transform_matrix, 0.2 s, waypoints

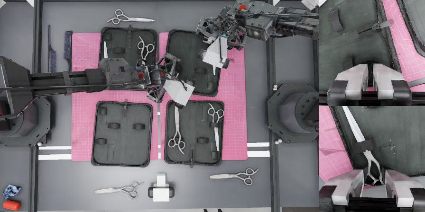R 245 -193 22, 2 -1 -100, 37 93 0, 23. L 123 -50 19, 13 -44 -89, -85 42 -33, 0. Camera -3 1 700, 5 0 -100, -1 -100 0
right matrix: -0.927 0.374 0.016 0.245 0.374 0.927 -0.006 -0.193 -0.017 0.001 -1.000 0.022; gripper: 0.023
left matrix: -0.515 -0.848 0.129 0.123 -0.794 0.415 -0.444 -0.050 0.322 -0.331 -0.887 0.019; gripper: 0.000

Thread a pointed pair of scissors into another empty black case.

right matrix: -0.921 0.389 0.017 0.238 0.389 0.921 -0.004 -0.196 -0.017 0.002 -1.000 0.023; gripper: 0.000
left matrix: -0.506 -0.853 0.125 0.124 -0.805 0.416 -0.422 -0.045 0.308 -0.314 -0.898 0.009
